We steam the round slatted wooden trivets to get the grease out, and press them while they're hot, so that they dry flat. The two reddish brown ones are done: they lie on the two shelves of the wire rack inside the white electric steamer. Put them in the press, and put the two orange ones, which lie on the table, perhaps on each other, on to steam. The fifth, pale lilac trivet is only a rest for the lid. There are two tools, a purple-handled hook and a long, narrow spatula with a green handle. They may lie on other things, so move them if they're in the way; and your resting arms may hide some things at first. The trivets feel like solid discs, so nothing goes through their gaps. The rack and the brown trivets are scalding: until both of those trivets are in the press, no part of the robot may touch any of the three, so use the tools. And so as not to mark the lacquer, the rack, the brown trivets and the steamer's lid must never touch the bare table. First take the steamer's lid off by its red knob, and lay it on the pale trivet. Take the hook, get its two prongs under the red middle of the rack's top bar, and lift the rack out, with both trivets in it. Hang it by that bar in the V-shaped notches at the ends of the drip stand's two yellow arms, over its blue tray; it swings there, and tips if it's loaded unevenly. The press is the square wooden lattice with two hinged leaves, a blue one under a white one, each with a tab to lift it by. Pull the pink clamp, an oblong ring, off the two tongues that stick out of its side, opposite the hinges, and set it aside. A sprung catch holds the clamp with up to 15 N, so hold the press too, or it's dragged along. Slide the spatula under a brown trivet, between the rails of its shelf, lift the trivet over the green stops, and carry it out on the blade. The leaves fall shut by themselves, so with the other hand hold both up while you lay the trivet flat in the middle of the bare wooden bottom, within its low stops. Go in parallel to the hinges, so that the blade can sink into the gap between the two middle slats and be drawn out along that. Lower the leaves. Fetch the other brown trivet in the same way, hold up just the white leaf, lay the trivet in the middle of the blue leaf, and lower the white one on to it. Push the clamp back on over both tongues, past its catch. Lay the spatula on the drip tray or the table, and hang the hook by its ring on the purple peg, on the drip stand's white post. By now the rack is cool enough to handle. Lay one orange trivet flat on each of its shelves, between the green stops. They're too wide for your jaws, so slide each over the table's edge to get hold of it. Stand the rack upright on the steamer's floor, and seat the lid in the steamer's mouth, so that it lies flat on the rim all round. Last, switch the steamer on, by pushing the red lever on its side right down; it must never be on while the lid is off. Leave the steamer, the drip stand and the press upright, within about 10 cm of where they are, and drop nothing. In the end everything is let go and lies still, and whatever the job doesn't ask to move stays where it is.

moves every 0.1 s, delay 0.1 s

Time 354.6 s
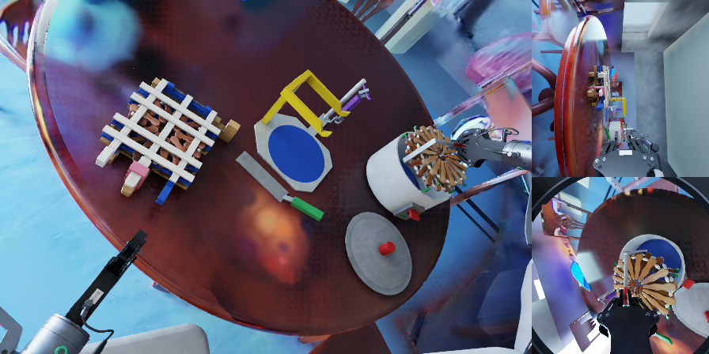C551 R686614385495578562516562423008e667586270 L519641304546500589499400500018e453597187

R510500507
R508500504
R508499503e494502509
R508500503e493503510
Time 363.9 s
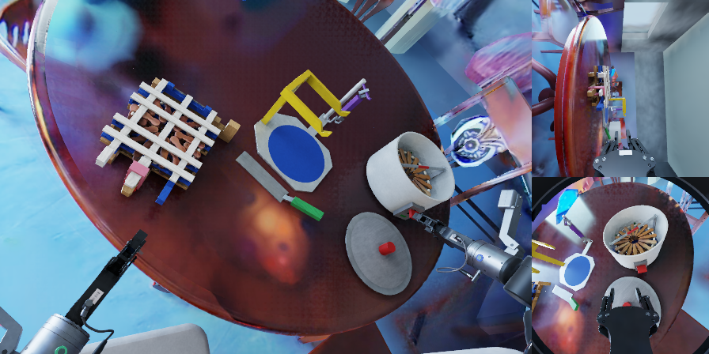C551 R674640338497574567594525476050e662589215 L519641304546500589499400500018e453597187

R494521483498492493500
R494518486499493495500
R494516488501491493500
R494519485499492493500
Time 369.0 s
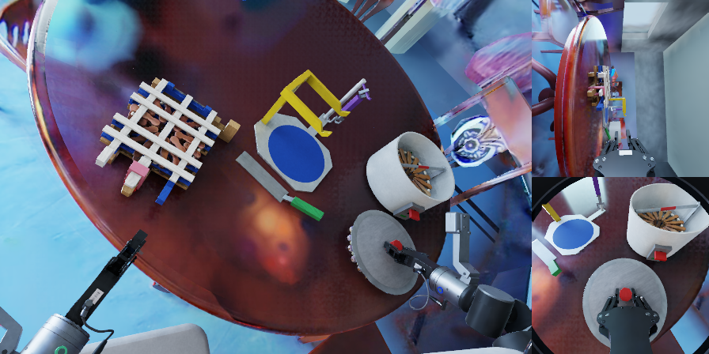C551 R666655329496574567600500505028e664580209 L519641304546500589499400500018e453597187

R499446497e492495485
R503448506e496503496
R506450513
R509465524
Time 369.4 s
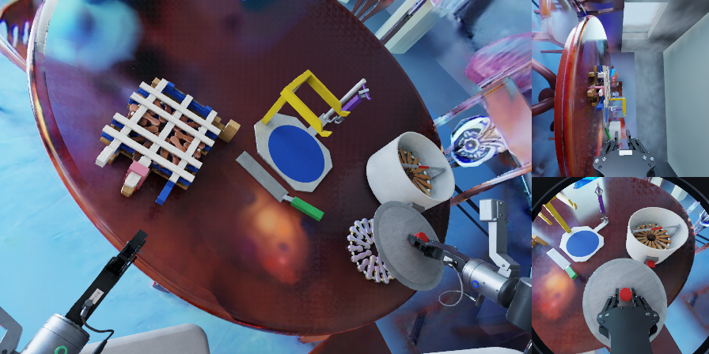C551 R666636329496575566600501505028e663577206 L519641304546500589499400500018e453597187

R511478532
R511488528
R512492529
R514497532
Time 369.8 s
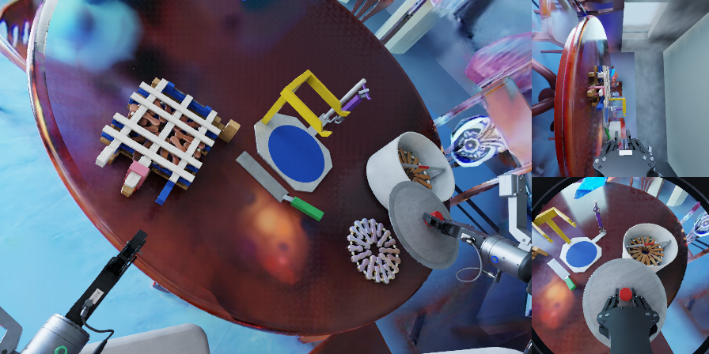C551 R671628339496574567600500505028e668578215 L519641304546500589499400500018e453597187

R514498535
R514498535
R514498535
R513498535
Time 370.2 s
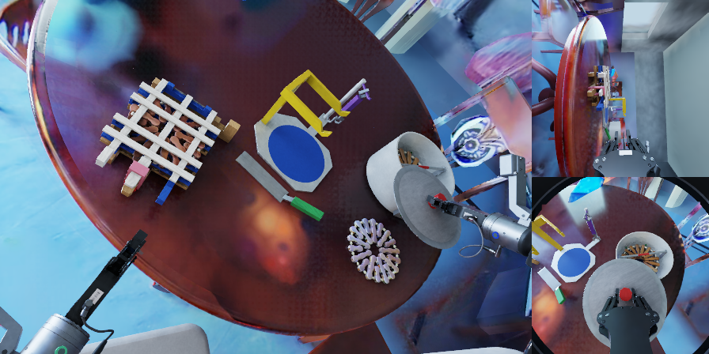C551 R677628352497575567600500505028e673576228 L519641304546500589499400500018e453597187

R513498535
R514498535
R514498534
R514498535
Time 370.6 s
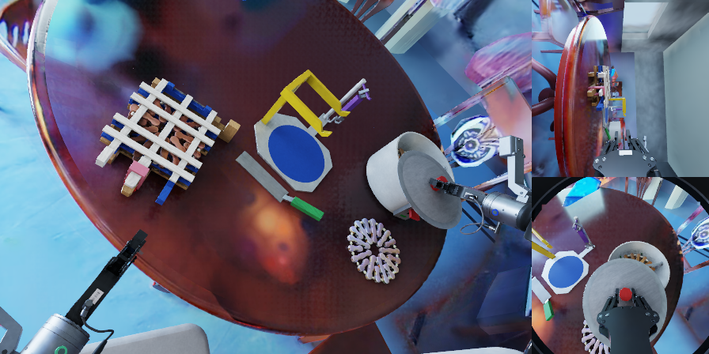C551 R683628365496574567600500505028e677572242 L519641304546500589499400500018e453597187

R514498535
R513498533
R508498521
R507499517
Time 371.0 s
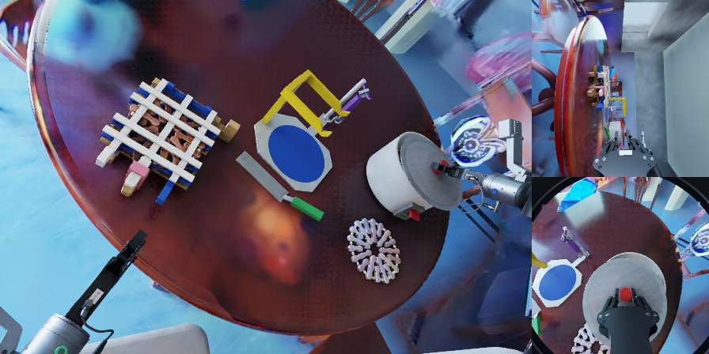C551 R689628378496574567600500505028e678565255 L519641304546500589499400500018e453597187

R507500517
R508499517
R506499514
R505501510
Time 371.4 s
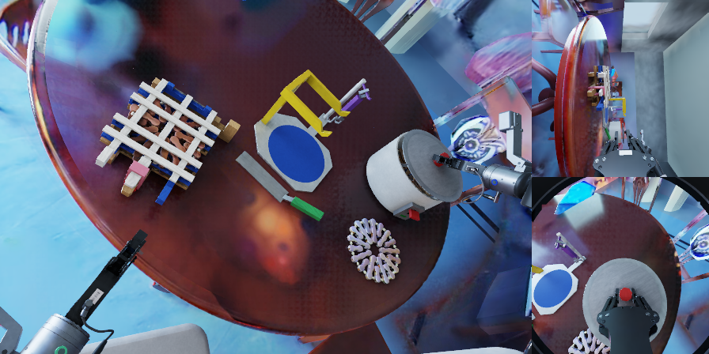C551 R692628384496574567600501505028e677558264 L519641304546500589499400500018e453597187

R504503507
R503505505
R501504503
R500506501
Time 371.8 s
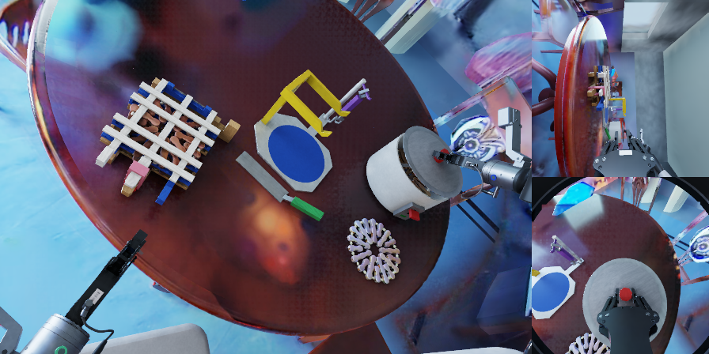C551 R693629387496574567600500505028e676553269 L519641304546500589499400500018e453597187

R499506500
R499508499
R499505500
R500502500
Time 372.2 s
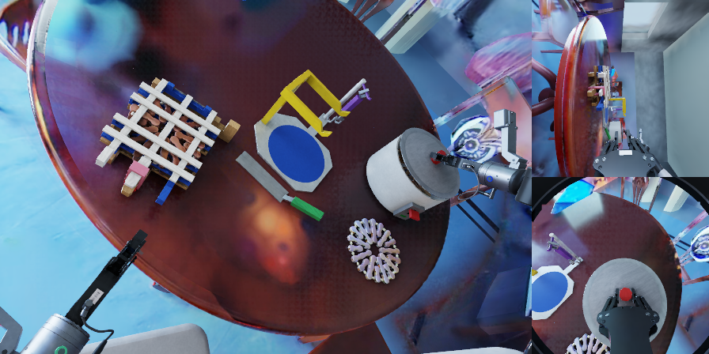C551 R693632388496574567600500505028e675552271 L519641304546500589499400500018e453597187

hold
hold
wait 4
R499503500
R500505500
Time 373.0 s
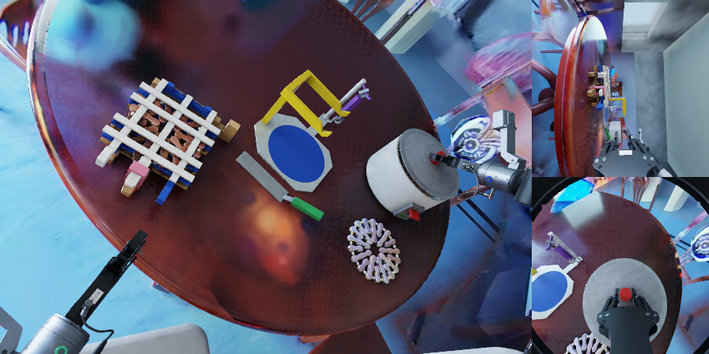C551 R693632388496574567600500505028e675552272 L519641304546500589499400500018e453597187

R501507499
R501507499
R500508499
R501507499
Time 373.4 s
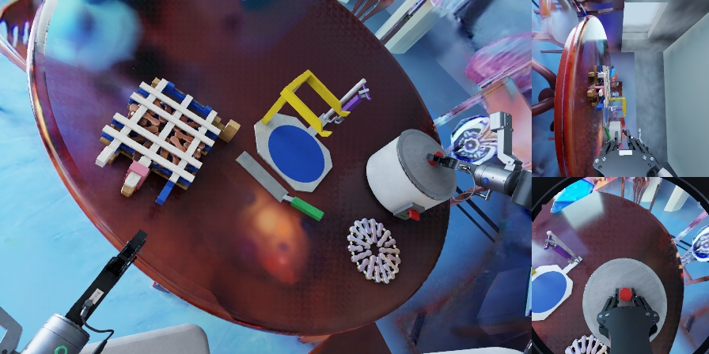C551 R693634388496574567600500505028e674551273 L519641304546500589499400500018e453597187

R501504499
R501502499
R500501499500500500518
R500501499500500500518
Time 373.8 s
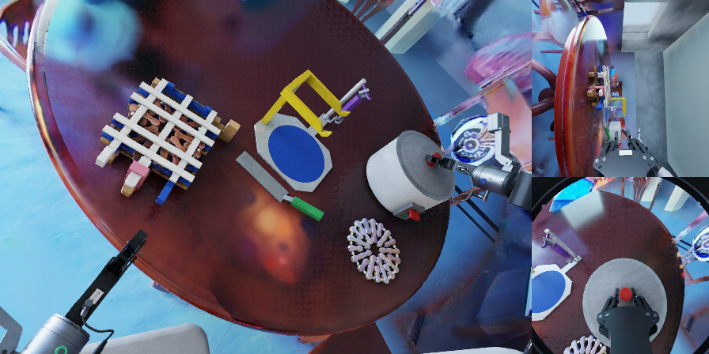C551 R693635388496574567600500505028e674551274 L519641304546500589499400500018e453597187

R500501499500500500515
hold
R500501498
R501501499
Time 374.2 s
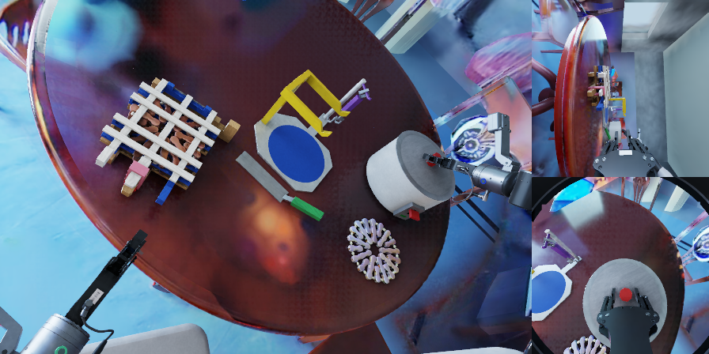C551 R693635388496574567600500506044e674551274 L519641304546500589499400500018e453597187

R501501499
hold
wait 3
R501494492
R501486485
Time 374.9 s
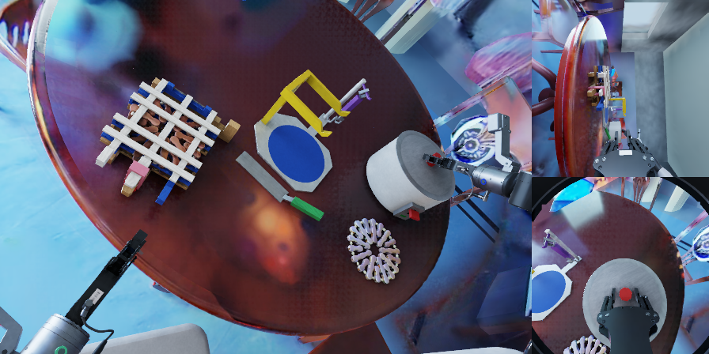C551 R694635387497574567600499506044e674553272 L519641304546500589499400500018e453597187

R498483479504503502495
R495484474507505503495
R494491482505504504500
R495496480505503502489
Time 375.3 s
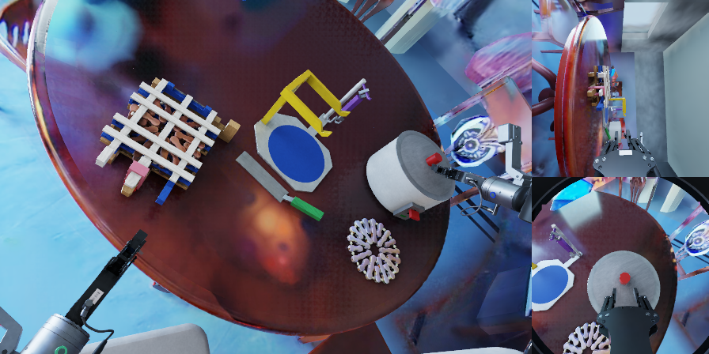C551 R694631377499573569600499503040e678566254 L519641304546500589499400500018e453597187

R496501471505504500490
R496506465504505501494
R496506465505505501489
R496505463505505501489
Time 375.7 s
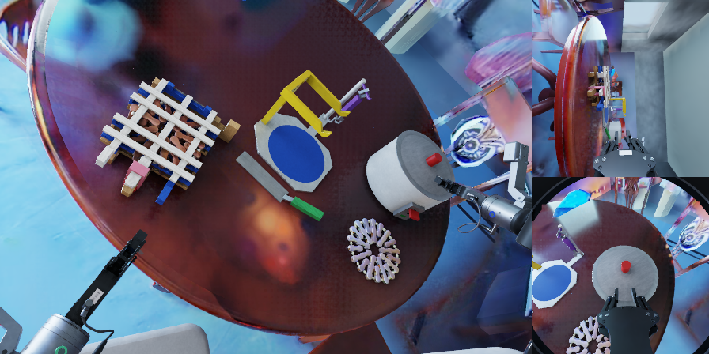C551 R692631367503567574600499497029e676576239 L519641304546500589499400500018e453597187

R497506465504505501493
R497510473504504500491e485517468
R497515479504504500492e485517475
R498522489502502501490
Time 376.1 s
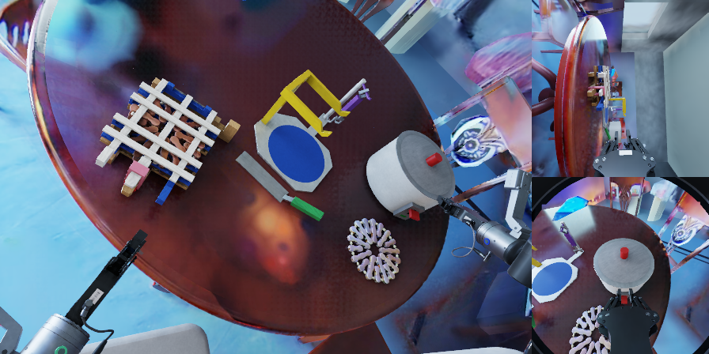C551 R691634355508562578600499491016e671582225 L519641304546500589499400500018e453597187

R498525497501500501494
R500523500
R500514500
R500511501499501500494
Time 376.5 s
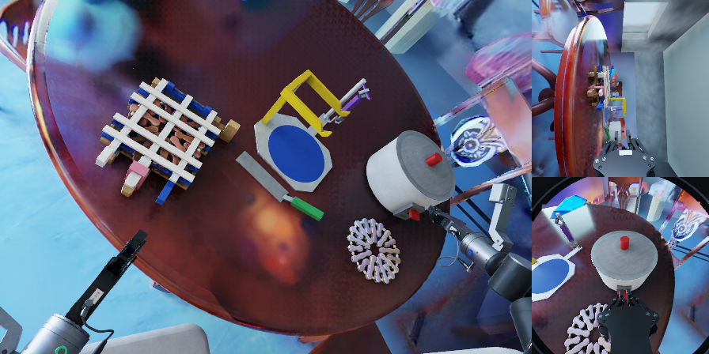C551 R690642353508561579600500490006e668585224 L519641304546500589499400500018e453597187

R500511503500500500494
R500510504
R500508503
R499507503
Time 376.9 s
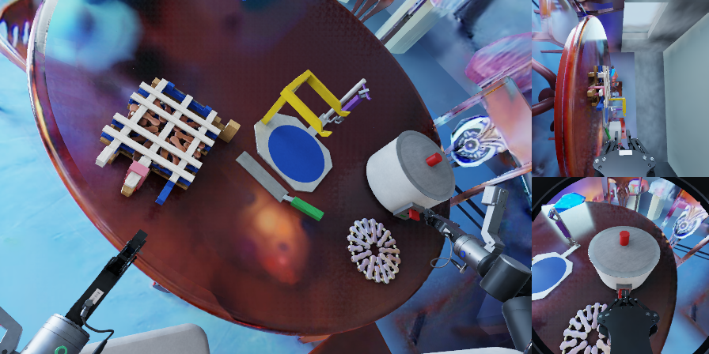C551 R690646354508561579599500490000e668586225 L519641304546500589499400500018e453597187

R500507503
R500506503
R500506503
R500504502
